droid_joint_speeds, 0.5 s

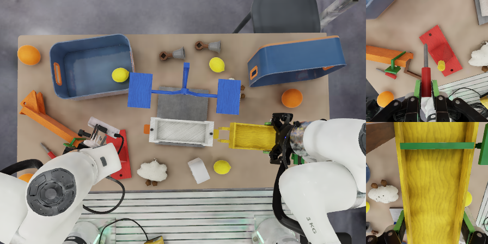R joints -1 -19 10 -135 17 116 98, 433 -279 180, 0 20 -98, -100 8 1, 77. L joints -32 -24 3 -131 11 106 -6, 387 241 216, 7 16 -99, -41 -90 -17, 16. Camera 460 -8 931, 3 -2 -100, -1 -100 2

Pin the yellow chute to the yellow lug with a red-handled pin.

[0.00, 0.00, 0.00, 0.00, 0.00, 0.00, 0.00, 0.55, -0.11, 0.09, -0.60, 0.02, 0.17, 0.17, -0.98, 1.00]
